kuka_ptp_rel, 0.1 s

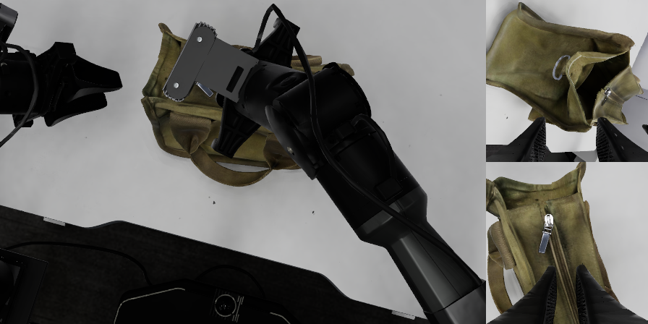R joints 48 101 -91 0 53 -32, 304 41 263, 33 42 -85, 94 -22 26, 13. L joints 9 70 -40 -58 59 2, 263 188 228, 38 -67 -64, 43 -48 76, 37. Camera 101 -28 863, 19 5 -98, 27 -96 0

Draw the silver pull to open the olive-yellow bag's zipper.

R: PTP_REL {A1 0.16, A2 0.60, A3 -0.46, A4 0.05, A5 0.11, A6 -0.34}
R: GRIP(12.1)
L: PTP_REL {A1 -0.12, A2 0.22, A3 0.03, A4 -0.21, A5 -0.31, A6 -0.19}
L: GRIP(36.4)
